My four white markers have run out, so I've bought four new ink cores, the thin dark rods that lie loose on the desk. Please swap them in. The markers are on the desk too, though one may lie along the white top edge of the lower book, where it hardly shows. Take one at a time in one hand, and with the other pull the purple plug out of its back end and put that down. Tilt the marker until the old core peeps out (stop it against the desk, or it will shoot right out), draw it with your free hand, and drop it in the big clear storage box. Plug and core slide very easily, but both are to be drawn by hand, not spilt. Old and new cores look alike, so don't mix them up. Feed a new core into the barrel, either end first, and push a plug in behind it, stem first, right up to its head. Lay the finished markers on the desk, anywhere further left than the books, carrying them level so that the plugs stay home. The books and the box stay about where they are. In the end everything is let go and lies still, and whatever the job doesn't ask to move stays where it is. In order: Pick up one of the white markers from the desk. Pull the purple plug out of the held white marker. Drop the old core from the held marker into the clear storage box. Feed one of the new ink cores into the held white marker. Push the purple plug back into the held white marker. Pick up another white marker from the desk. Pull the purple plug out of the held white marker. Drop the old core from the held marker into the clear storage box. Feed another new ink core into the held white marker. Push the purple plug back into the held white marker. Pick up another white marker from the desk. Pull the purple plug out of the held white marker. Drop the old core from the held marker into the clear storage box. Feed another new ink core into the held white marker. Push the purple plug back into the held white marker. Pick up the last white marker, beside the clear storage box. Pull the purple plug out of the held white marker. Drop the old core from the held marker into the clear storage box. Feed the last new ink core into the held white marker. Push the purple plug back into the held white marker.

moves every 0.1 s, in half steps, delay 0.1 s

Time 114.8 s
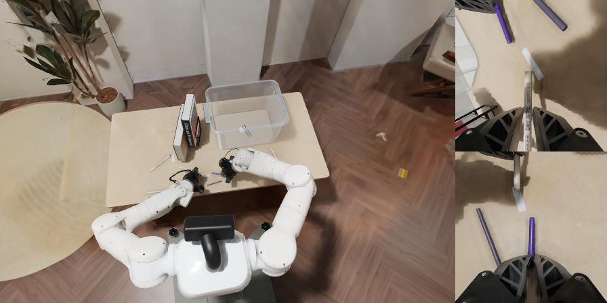C561 R485832400450586509516500599006e563731347 L453825401514569571457569442009e383757310

R506504498500502498515 L506498498
R506504498498502500511
R508504500
R506504500
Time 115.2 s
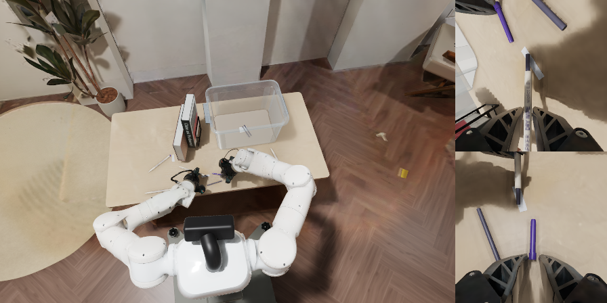C561 R485832399450586509517500599020e563731347 L453825401512569572455568442009e383757311

hold
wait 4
R490490501
R480480503
R448476501503498510500
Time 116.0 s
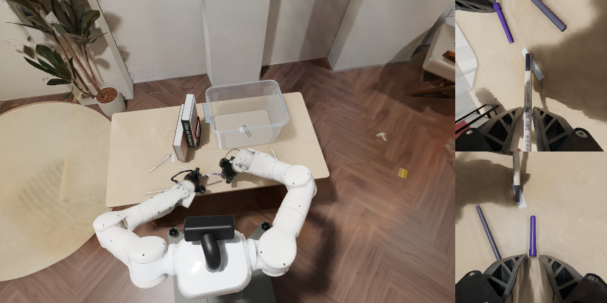C561 R486832399451587508518501598020e563731347 L453825401512569572455568443009e384757311

R424480496505498520500
R421496486503498522500
R425506486503498520500
R446512493503498512500
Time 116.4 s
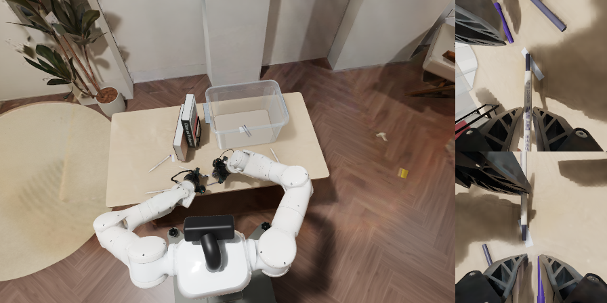C561 R471829398439579511517500598020e560734348 L453825401512569572455568443009e384757311

R468514496
R484512501
R486508501
R492504502
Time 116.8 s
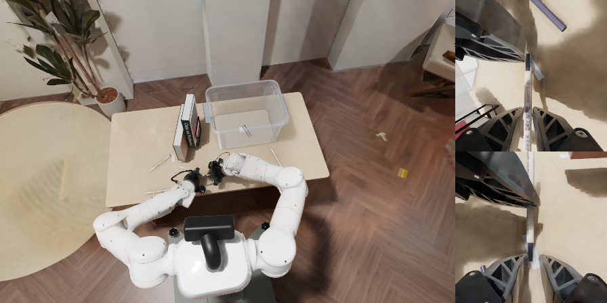C561 R467832398438578511517500599020e557737348 L453825401512569572455568443009e384757311

R494500502
R496498502500500502480
R494498500500498502480
R494498500500498500492
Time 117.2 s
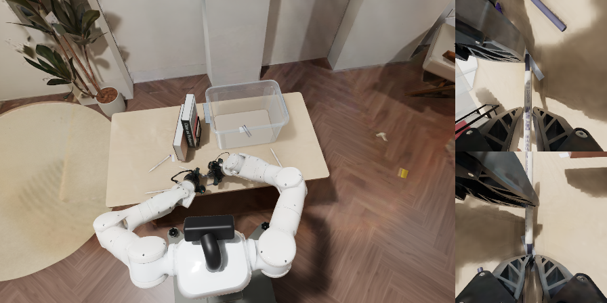C561 R466832398437577511517500599004e556738348 L453825401512568572455568443009e384757311

R496498502
hold
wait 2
L490494501
L480488503
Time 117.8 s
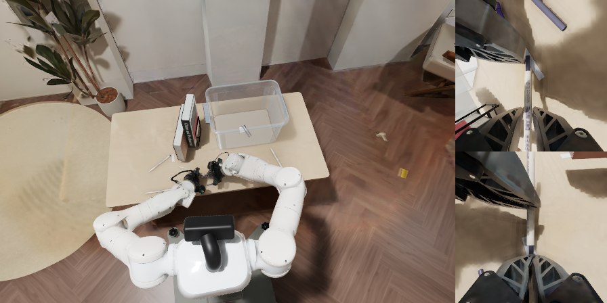C561 R466832398437577510516500599004e556738349 L453825401512569572454568443009e383756310

L462478508
L447472511
L441466515
L441466515
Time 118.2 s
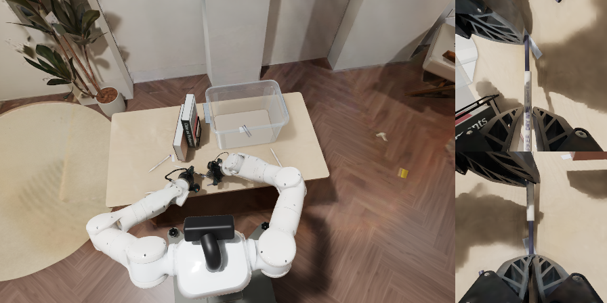C561 R466832398437577510516500599004e556738349 L444820402512569571454568442009e378752307

R506492498 L453470512
R512486497 L461476510
R530466498500502502497 L482484507
R544450498500504500497 L492490506
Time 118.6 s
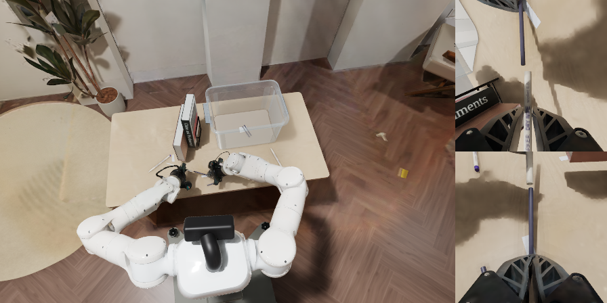C561 R468830398437577511517500599004e559736348 L437817403512569571454568442009e375748304

R565432513500514500497 L500494504
R575420524500522500497 L500496502
R586414535500528500497 L510498501499500490491
R588410539502532500497 L518500501497500482491
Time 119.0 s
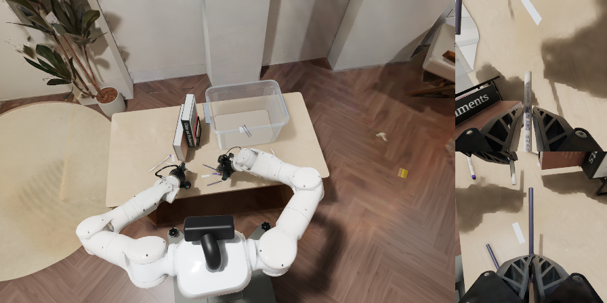C561 R484814402441578519531500595004e573727342 L438816403514569571456569442009e375748304

R592410541502532500497 L524504497495500476491
R590410539502532502497 L528506495495500472491
R590408543504532502497 L530508496496500470491
R590410541504532502497 L530510494494498470491
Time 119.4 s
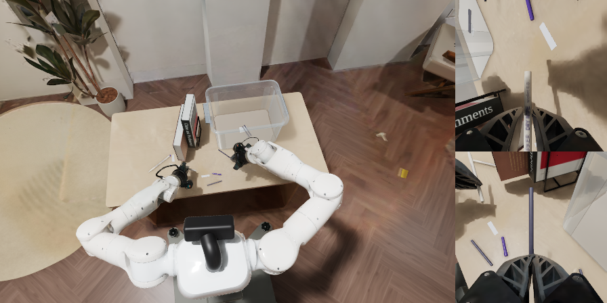C561 R501799410446578532550499586004e584720334 L444817403527567569469574440009e375749303

R590408541504532504497 L532508494494498470491
R590410541504532504497 L534508496496500470491
R590412543506532504497 L524508497495500476491
R588412543506530506497 L516508497497498484491
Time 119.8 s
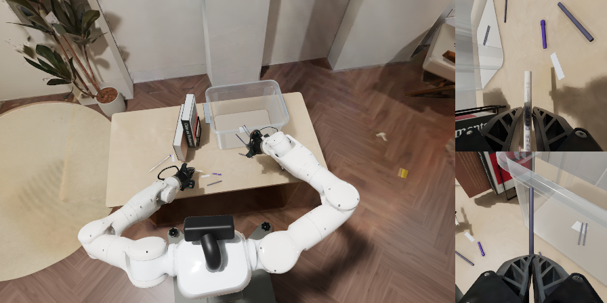C561 R520781419454576546569498572004e591716325 L451818401541562566485576437009e375752301

R565430562506526506497 L506502500498498492491
R544448580506522506497
R509476603502516504497
R490492620502512502497
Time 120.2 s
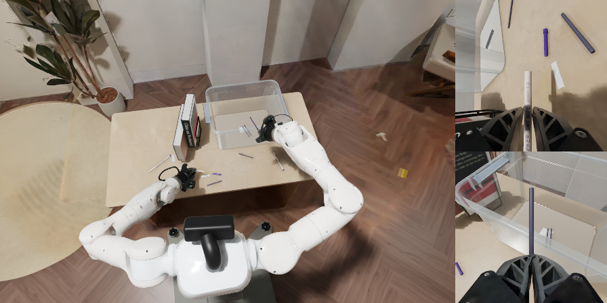C561 R533768436461572557582499557004e588714328 L452819401544561566490576436009e376753301

R476502621502510502497
R480504619502510502497
R483504587500508502497
R489506557
